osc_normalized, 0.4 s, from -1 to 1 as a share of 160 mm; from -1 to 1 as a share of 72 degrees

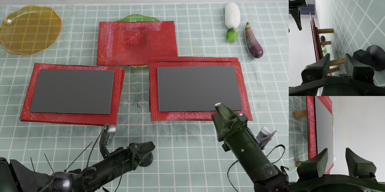R 259 -180 181, 90 38 -20, 23 -2 97, 38. L 188 6 81, 51 -79 -34, -19 28 -94, 30. Camera -8 1 813, 45 2 -89, 1 -100 -2

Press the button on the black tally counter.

[-0.005, -0.047, 0.001, -0.012, -0.001, -0.001, 0.23, 0.002, -0.010, 0.211, -0.014, -0.007, 0.012, 0.37]
